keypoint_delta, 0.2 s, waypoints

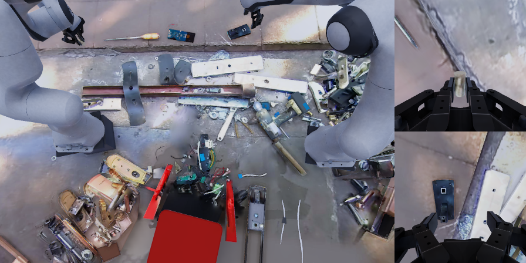R 246 920 770, 1 100 0, 36 -1 -93, 73. L -587 1027 734, 1 100 1, -49 1 -87, 17. Camera 1141, 0 97 25, 100 0 0

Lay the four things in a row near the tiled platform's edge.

R500500500498500504501500496 L516523547512499511496499483
